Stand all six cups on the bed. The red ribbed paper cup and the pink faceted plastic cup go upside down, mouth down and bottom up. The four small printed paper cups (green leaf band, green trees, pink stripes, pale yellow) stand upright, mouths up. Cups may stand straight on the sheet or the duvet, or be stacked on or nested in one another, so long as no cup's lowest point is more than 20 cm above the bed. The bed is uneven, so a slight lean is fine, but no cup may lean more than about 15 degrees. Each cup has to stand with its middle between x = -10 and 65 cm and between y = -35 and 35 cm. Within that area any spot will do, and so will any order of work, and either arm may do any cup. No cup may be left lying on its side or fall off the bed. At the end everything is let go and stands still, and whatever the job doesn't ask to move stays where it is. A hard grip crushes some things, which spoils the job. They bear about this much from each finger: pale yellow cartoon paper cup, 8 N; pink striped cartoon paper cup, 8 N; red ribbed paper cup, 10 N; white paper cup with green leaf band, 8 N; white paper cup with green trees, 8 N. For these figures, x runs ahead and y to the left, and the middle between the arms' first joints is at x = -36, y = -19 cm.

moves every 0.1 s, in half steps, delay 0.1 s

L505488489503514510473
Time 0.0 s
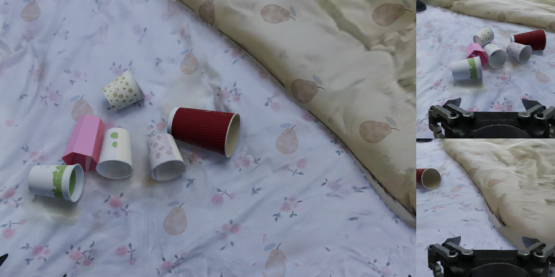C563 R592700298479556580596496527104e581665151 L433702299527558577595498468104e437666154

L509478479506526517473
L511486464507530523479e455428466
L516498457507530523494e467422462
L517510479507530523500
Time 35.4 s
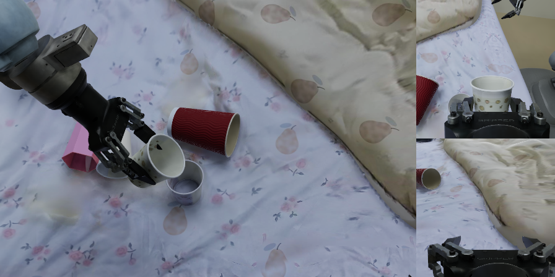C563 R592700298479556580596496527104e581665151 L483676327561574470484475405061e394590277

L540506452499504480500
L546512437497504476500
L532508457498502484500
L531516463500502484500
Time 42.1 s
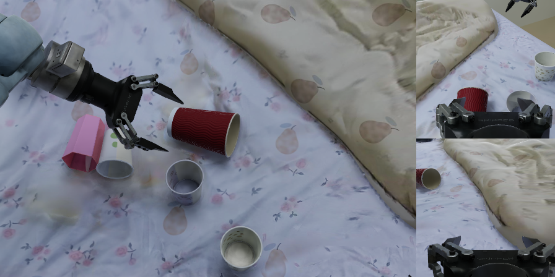C563 R592700298479556580596496527104e581665151 L488692355579560487472517405090e397625284

L484530547510498515500
L488528546510498513500
L487522540508498511500
L489514526505498507500
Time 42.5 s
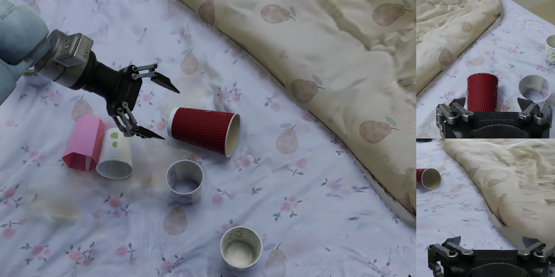C563 R592700298479556580596496527104e581665151 L486697363573567492472520406090e400624287

L498514518
L500518514
L501522510
L499526506
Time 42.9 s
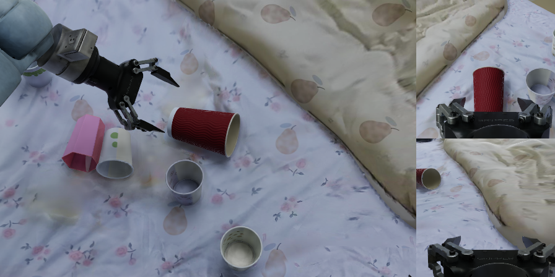C563 R592700298479556580596496527104e581665151 L486699367572569494472521406090e403624289

L501524504
L501522504
L500520502
L498522502
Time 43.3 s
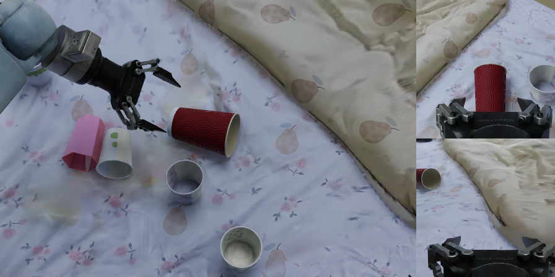C563 R592700298479556580596496527104e581665151 L486701368572569494472521406090e404625290

L500518502
L498516500
L498512498
L497510496
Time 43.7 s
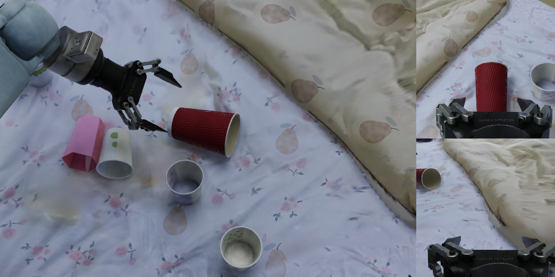C563 R592700298479556580596496527104e581665151 L486702369572569494472521406090e405626291

L497510496
L497510496
L500508498
L500504500
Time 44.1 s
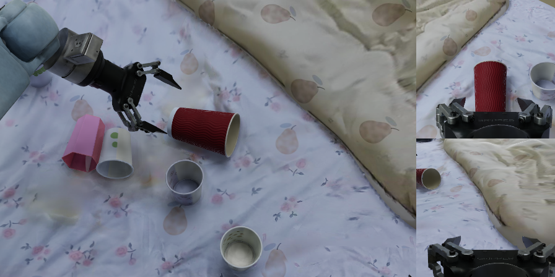C563 R592700298479556580596496527104e581665151 L486703369572569494472521406090e406626291

hold
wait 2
L518524498500500502500
L534548497
L529542492
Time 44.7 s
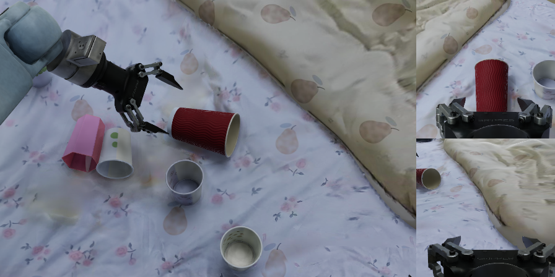C563 R592700298479556580596496527104e581665151 L488706369572570495472521406090e406627291

L524536495
L523534503
L528536496
L518526498
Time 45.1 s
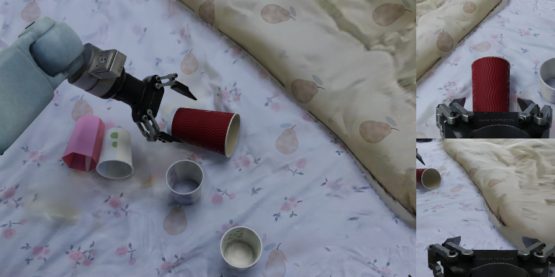C563 R592700298479556580596496527104e581665151 L494714368571570494472521406090e410631293

L512520500
L512518500
L512518498
L508514499
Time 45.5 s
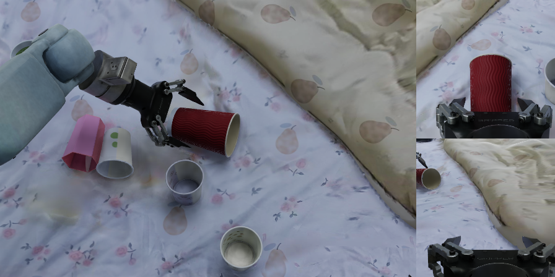C563 R592700298479556580596496527104e581665151 L497718368571570494472521406090e413633294

L506512499
L506508499
L506508499500500502495
L506508499500500502495
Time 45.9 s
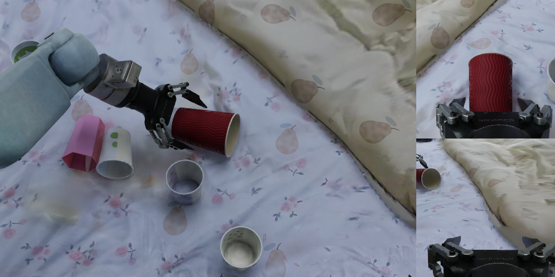C563 R592700298479556580596496527104e581665151 L498720368571570494472521406090e414634295

L508510499500500500495e504514499
L506506499500500500495e504514497
L504500499500500500495
L500496502500500500495
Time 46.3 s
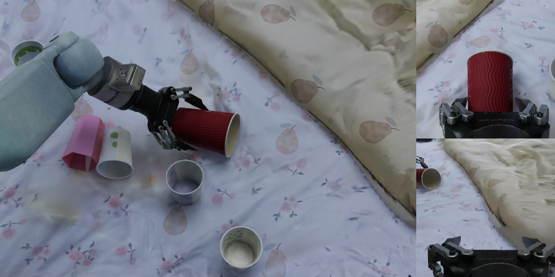C563 R592700298479556580596496527104e581665151 L499722368571570494472521406083e415636295

L500498500500500498495
L502498500500500498495
L502498500500500500495
L500498500500500500495
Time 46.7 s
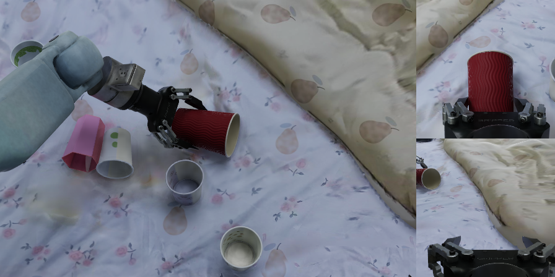C563 R592700298479556580596496527104e581665151 L499722368571570494472521406077e415636295

L500498500500500500495
L500498500500500500495
L500498500500500500495
L497476505505502507495
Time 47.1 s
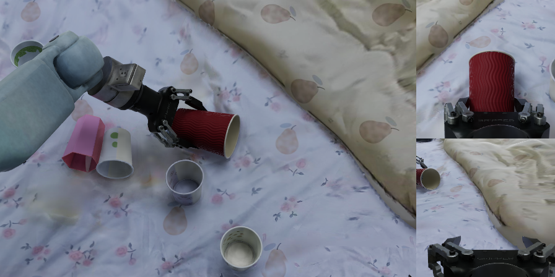C563 R592700298479556580596496527104e581665151 L499722368571570494472521406074e414635295

L495456509510504515508
L493444519517508522500
L491448523522508527500
L484458528522508531500
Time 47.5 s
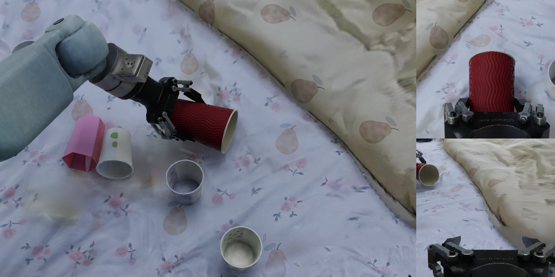C563 R592700298479556580596496527104e581665151 L497716370561579498466524409074e413629295

L482464531522510531500
L481472537522510531500
L479476539522510531500e516470512
L477478541522510531500e518474512
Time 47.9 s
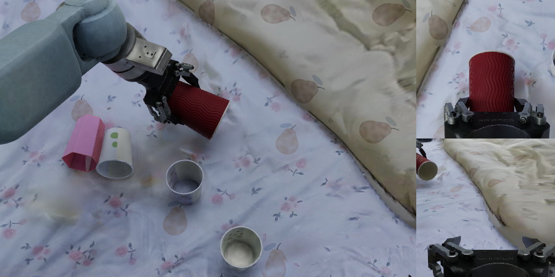C563 R592700298479556580596496527104e581665151 L492710376542591508455528415074e414619297

L479478541522508531500
L477480541522508531500
L477484539522510531500
L475486542522510531500
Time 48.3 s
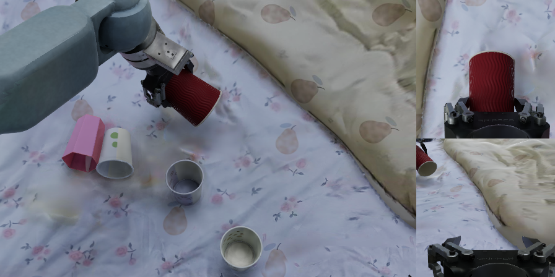C563 R592700298479556580596496527104e581665151 L487708384521596520443529423074e418614299

L475486542522510531500
L475488542522508531500
L473488542522508531500
L475488540523510533500
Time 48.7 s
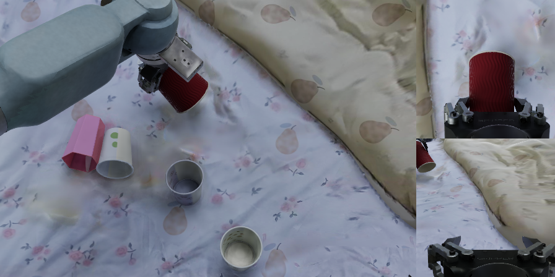C563 R592700298479556580596496527104e581665151 L481706393501594535432526431074e423609302

L473488542523510533500e528496510
L477488539520508532500e530500510
L477494537520508530500
L473500536520508532500
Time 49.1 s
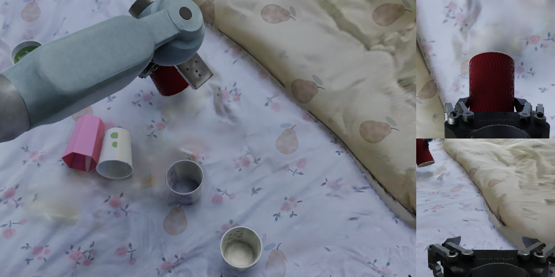C563 R592700298479556580596496527104e581665151 L476703401483585550423520439074e429608304

L471496538521508533500
L473496540521508533500
L471496540520508532500
L470508534518508530500e527530508
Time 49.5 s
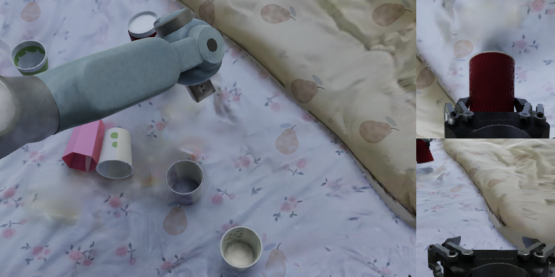C563 R592700298479556580596496527104e581665151 L471702409468571563416510447074e436608306

L476516528516506528500e523538507
L482522517511504519500
L491522509508502511500
L493520507505500507500
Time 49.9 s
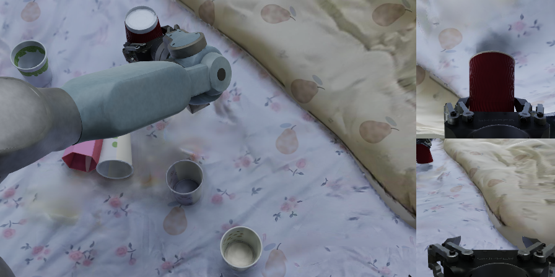C563 R592700298479556580596496527104e581665151 L466704415460558571413501451074e441613307

L498522502
L496518503503502504500e498526498
L495514505e494526499
L496520501500500502500
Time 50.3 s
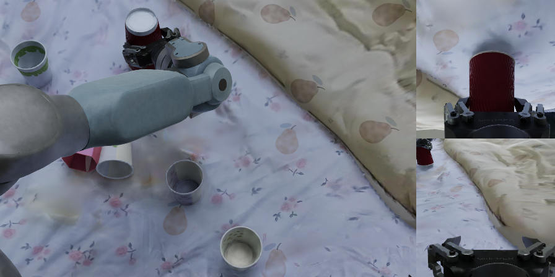C563 R592700298479556580596496527104e581665151 L466707416459555573412500452074e442617307

L498514502
L500512502503500504500
L498508500
L498508498e494514499
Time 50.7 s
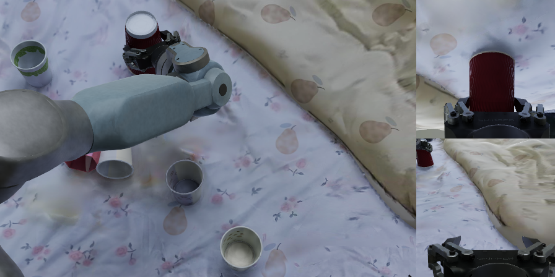C563 R592700298479556580596496527104e581665151 L466709416458553574413499452074e443619307

Le492510497
L500506498
hold
hold
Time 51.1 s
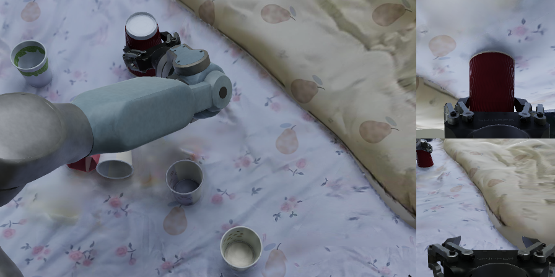C563 R592700298479556580596496527104e581665151 L465709416458553574413498451074e442621307

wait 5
L500500500500500500521
L500500500500500500521
L510480483500500500516
L520460467500500500505
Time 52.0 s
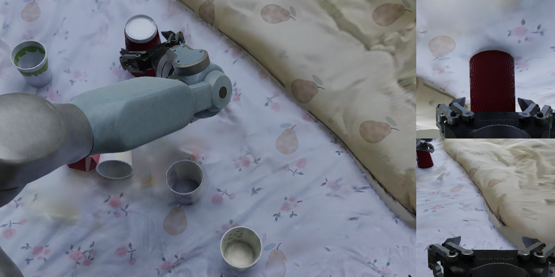C563 R592700298479556580596496527104e581665151 L465709415458553573413498451093e442620307

L536428451e467456496
L542410442e465448493
L533440461
L519472489
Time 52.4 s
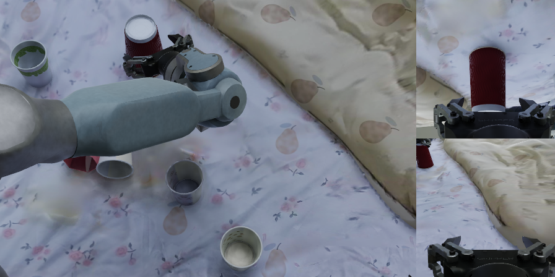C563 R592700298479556580596496527104e581665151 L471698405457553573413498451095e438614307

L498492500
L496492503
L498492502
L498492502
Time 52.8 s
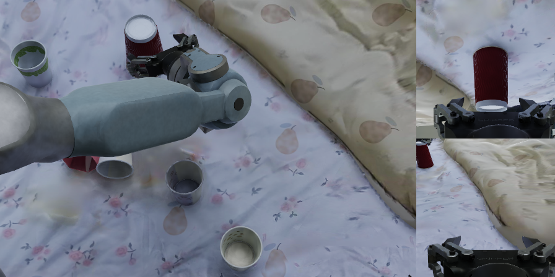C563 R592700298479556580596496527104e581665151 L472697404458553574413498452095e437613306

L498494502
hold
hold
hold
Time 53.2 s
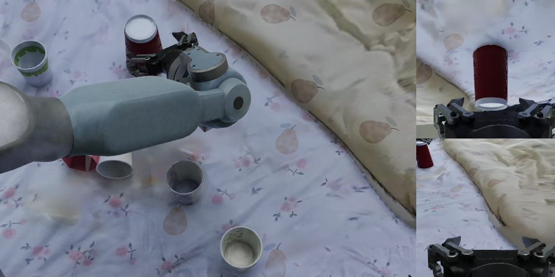C563 R592700298479556580596496527104e581665151 L472696405458553574413498451095e435612306

hold
L493478491499514490495
L485456482498528482495
L468446470497532480495
L476456459497534480495
L467468450493534481495
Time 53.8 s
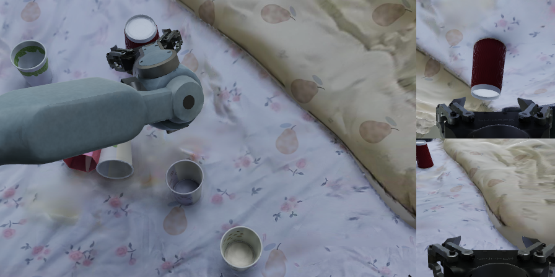C563 R592700298479556580596496527104e581665151 L467689401478558579406508468090e416605297

L463472449491534481495
L454478446490532483495
L452486444490530485495e403506394
L469492466493518491495e442510433
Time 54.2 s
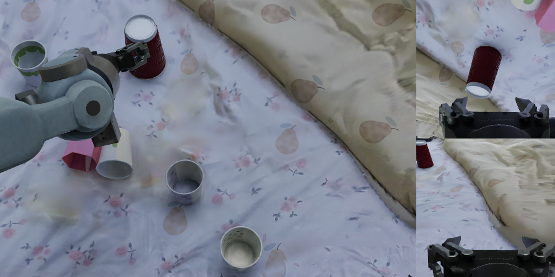C563 R592700298479556580596496527104e581665151 L459684391505564577402519491083e393602279

L469498466489516491495
L468500456484524490495
L455498468489514493495
L459506469485514494495
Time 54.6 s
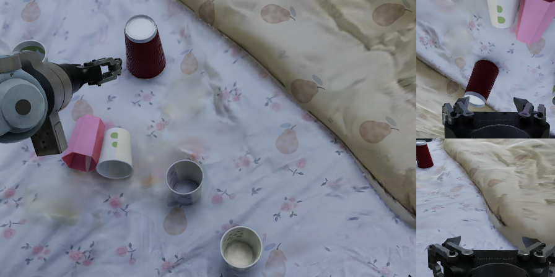C563 R592700298479556580596496527104e581665151 L452684383520570569403525503077e382603265

L460514457479520493495
L452510472483510494500
L458520473481508495500
L463532463473514494500
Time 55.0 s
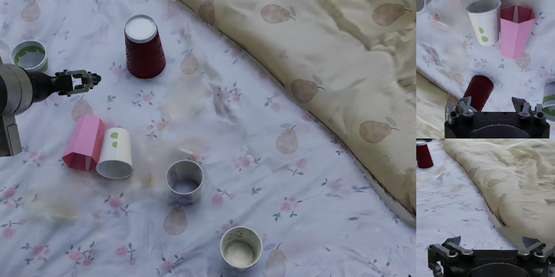C563 R592700298479556580596496527104e581665151 L445687375530577557405530510072e378603258

L461524479481506497500
L466526485479504497500
L472540472471508494500
L472532484479502497500
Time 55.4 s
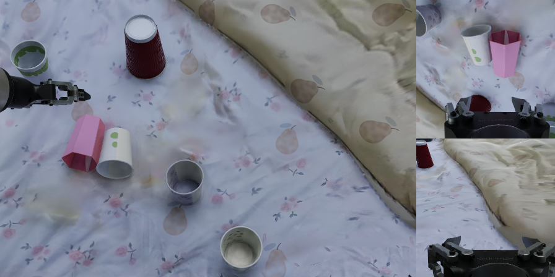C563 R592700298479556580596496527104e581665151 L440692368537584540407535512072e379602259

L476540485479500497500
L487542480475504495500e549426560
L474536487478502499500e562418566
L471520498488500502500
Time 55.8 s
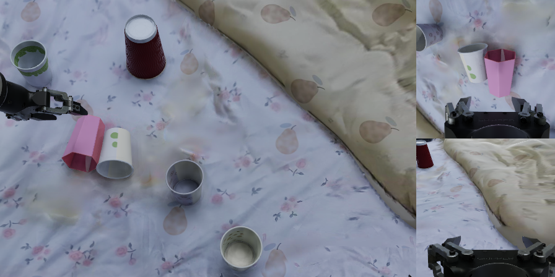C563 R592700298479556580596496527104e581665151 L438700364542587525409541508072e385595267

L480520499490500501500
L494520497488500500500e549468546
L496518499488500500500e555466549
L490514501492500501500
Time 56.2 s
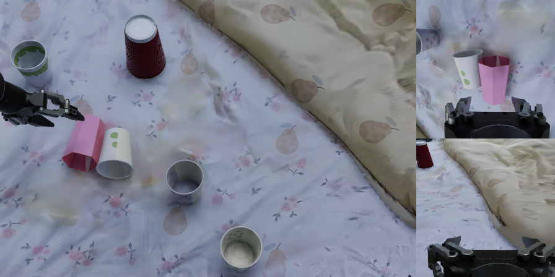C563 R592700298479556580596496527104e581665151 L436704363543589517410542505072e394587275

L490514501494500499500
L497516496492500497500e539488533
L497522492490500499500e546488538
L493522495492500501500
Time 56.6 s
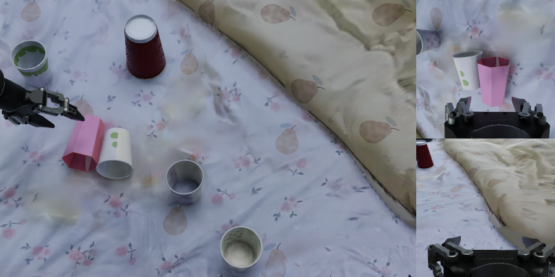C563 R592700298479556580596496527104e581665151 L436705363544589513410544504072e401584281

L494516497
L497512496e525494517
L501508496e522492515
L498504498
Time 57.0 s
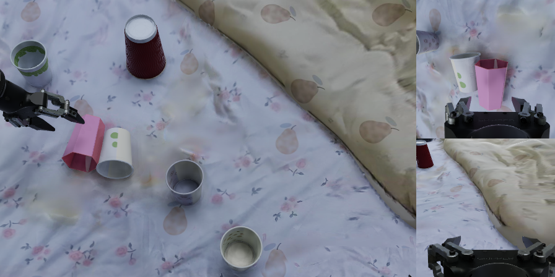C563 R592700298479556580596496527104e581665151 L435708363544589511410544503072e406583285

hold
hold
hold
hold
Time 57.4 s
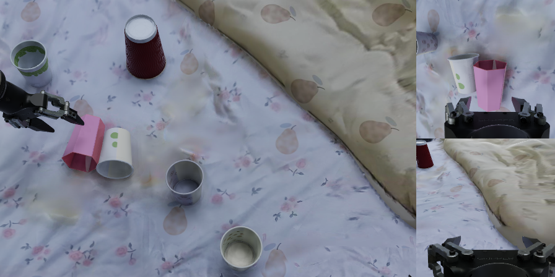C563 R592700298479556580596496527104e581665151 L435708363544589510410544503072e407583286

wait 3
L506514501
L514528502
L518542498e532512528
L517544494e539510531
L505534493
